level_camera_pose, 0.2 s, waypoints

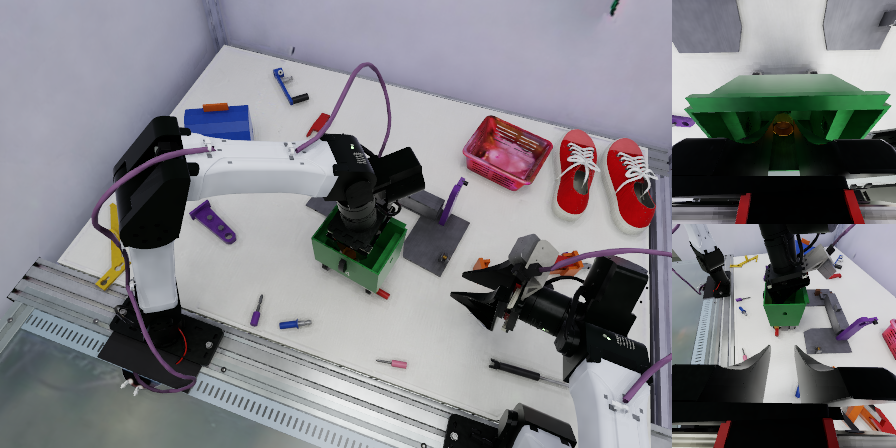R 202 636 287, -81 19 56, 57 -1 82, 38. L 36 714 389, 13 97 20, 84 -1 -54, 30. Camera 800, 1 85 53, 100 -1 0
R551659322419519556557499582038 L509679347513597520584499446030

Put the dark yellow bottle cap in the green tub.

R550659322420519556557499582037 L510681348515596523585499447000
